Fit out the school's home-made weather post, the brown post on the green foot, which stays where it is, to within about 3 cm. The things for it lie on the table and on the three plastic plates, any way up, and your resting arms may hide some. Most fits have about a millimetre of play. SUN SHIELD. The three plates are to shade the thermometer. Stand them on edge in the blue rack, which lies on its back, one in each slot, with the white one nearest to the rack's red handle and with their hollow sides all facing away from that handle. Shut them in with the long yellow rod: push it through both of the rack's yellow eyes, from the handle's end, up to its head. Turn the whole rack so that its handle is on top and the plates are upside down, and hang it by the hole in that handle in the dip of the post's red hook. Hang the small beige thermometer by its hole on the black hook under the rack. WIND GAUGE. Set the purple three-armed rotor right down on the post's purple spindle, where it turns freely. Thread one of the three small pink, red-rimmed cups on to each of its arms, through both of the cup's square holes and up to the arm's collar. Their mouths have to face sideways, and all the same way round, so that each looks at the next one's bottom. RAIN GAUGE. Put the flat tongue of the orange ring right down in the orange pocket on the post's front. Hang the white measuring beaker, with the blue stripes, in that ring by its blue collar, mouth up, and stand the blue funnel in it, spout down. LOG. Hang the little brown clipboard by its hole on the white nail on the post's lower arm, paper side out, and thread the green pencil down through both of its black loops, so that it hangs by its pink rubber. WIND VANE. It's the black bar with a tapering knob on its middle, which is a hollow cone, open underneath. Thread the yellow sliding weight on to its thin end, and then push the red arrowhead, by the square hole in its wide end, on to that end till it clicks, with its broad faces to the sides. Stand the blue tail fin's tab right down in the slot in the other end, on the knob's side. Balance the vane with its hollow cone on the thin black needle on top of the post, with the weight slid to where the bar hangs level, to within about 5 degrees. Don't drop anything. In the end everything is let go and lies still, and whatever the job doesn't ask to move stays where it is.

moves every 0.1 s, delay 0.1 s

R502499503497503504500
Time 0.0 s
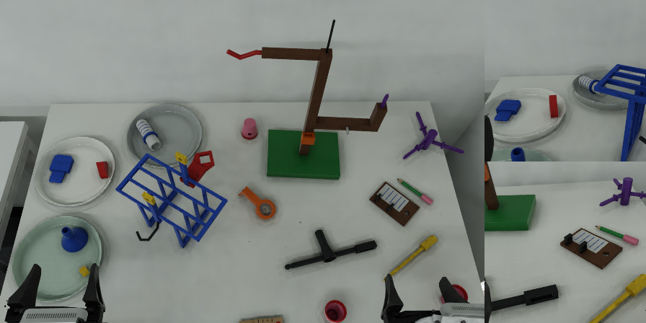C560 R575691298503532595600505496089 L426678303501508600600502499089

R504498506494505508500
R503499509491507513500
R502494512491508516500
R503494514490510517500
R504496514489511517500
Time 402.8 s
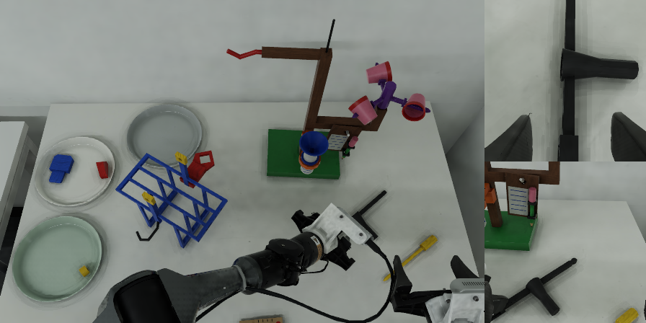C560 R575675302502534594600498498087 L551713330558565549564501423044

L499511502507502508500
L497511504505500507500
L495512505504499507500
L494511506503498506500
L494511506503498506500
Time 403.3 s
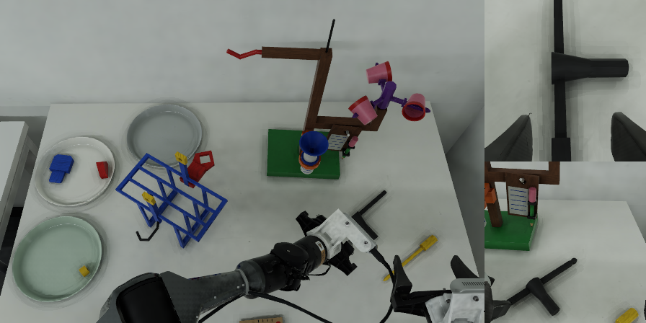C560 R575675302502534594600498498087 L552713328558565549561506421044

L494511506502498506500
L495510505502498505500
L497506503501499503500
L499502501
hold
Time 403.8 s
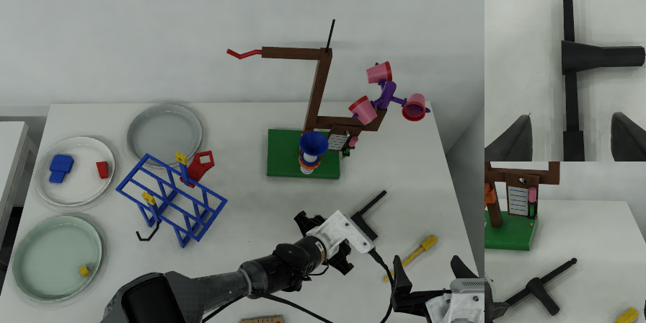C560 R575675302502534594600498498087 L551716330554567552561511422044

hold
hold
hold
L502506508500499500491
L505510515500498501491
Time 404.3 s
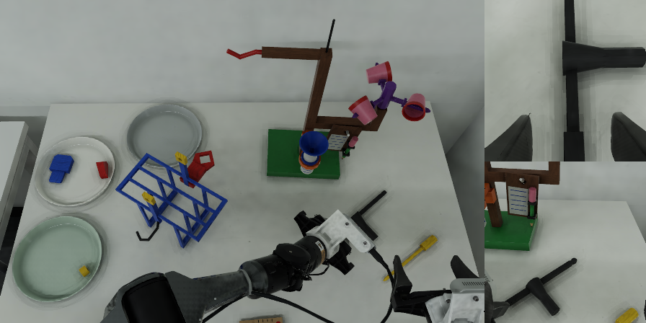C560 R575675302502534594600498498087 L551716330554566552562511422041

L504510515
L504511513500499501492
L505509513500499500492
L507508513
L504505510
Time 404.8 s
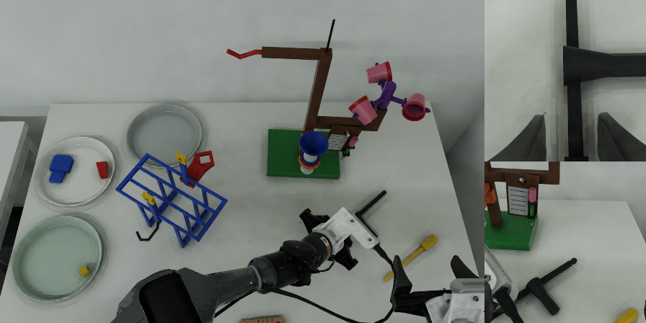C560 R575675302502534594600498498087 L554721333553567552562512422028

L503503508
L504502507
L505502507
L505502507
L504501506
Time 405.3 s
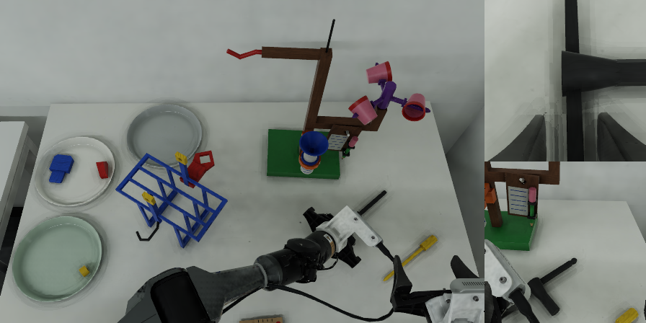C560 R575675302502534594600498498087 L557724335552567552562512422028

L503499503500501499500
L503496501
L502495501
L502495501
L501495502
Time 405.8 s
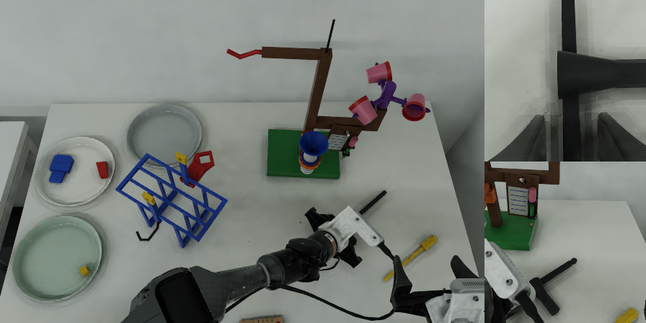C560 R575675302502534594600498498087 L557725336552568552562512422028

L501495502
L501495503
L501495502
L501495502
L501496501
L501496501
L501496500
L501497500
L501497500
L500498500
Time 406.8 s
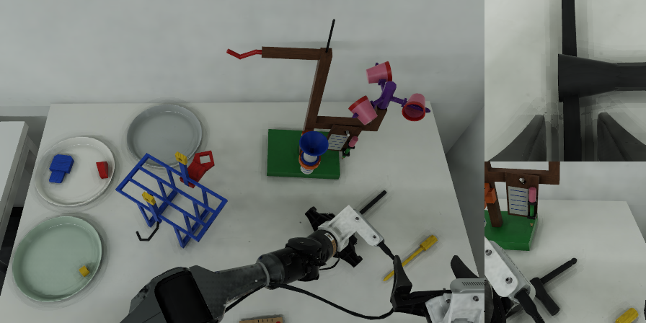C560 R575675302502534594600498498087 L558724336553568551561512422028

hold
hold
hold
hold
hold
L500501499500501500473
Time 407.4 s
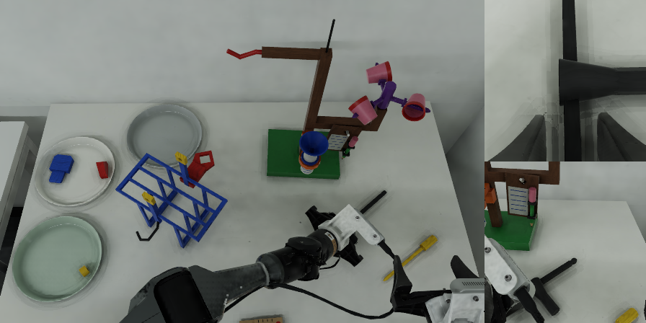C560 R575675302502534594600498498087 L558724336553567552561511422028

L500502499500501500473
L500501500500500500488
L500501500500500500492
L500501500500500500492
L500501500500500500492
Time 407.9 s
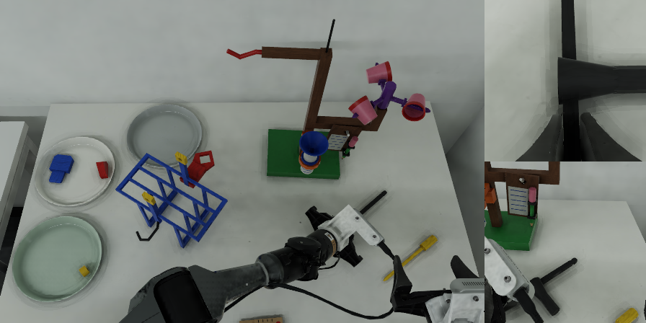C560 R575675302502534594600498498087 L558724336554567551561511422009

L500486500
L500471500501500499492
L499466500
L499469501497495495492
L499477501493492493492
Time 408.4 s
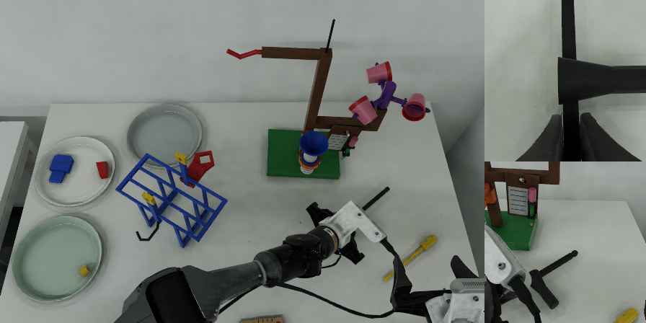C560 R575675302502534594600498498087 L557717336554566552561511421009

L499484501488489490492
L499486500486486488492
L499486499485485487492
L499485499484485487492
L498482498484486487492
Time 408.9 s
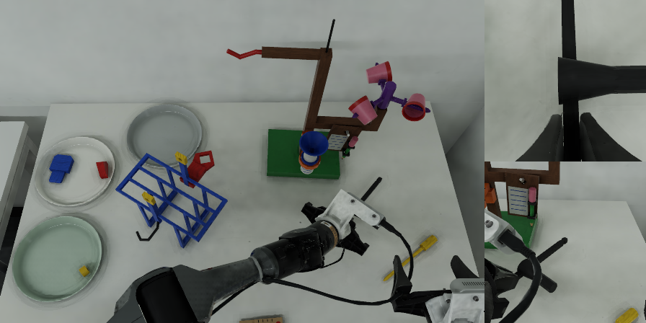C560 R575675302502534594600498498087 L556713335553569550574493433009

L497481497483486487492
L494481494483486488492
L492483491482486489492
R492494502503497503500 L489479488482487490492
R484488504507494507500 L487476486482488491492
